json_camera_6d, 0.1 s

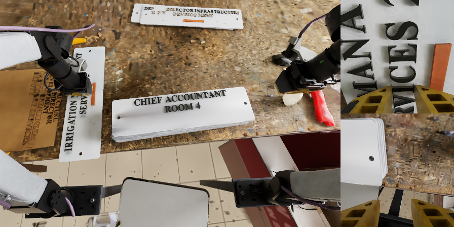R 327 -66 463, -21 39 90, 97 -5 24, 32. L -321 -76 602, -2 35 93, 99 -9 5, 22. Camera 554, 2 -36 -93
{"right": {"position": [0.327, -0.066, 0.463], "rotation": [-0.139, -0.918, 0.370, 0.969, -0.048, 0.244], "gripper": 0.032}, "left": {"position": [-0.321, -0.076, 0.602], "rotation": [-0.105, -0.930, 0.351, 0.994, -0.092, 0.053], "gripper": 0.022}}

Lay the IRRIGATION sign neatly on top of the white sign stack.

{"right": {"position": [0.327, -0.066, 0.463], "rotation": [-0.139, -0.919, 0.369, 0.969, -0.049, 0.243], "gripper": 0.032}, "left": {"position": [-0.321, -0.075, 0.590], "rotation": [-0.106, -0.921, 0.375, 0.994, -0.091, 0.056], "gripper": 0.008}}
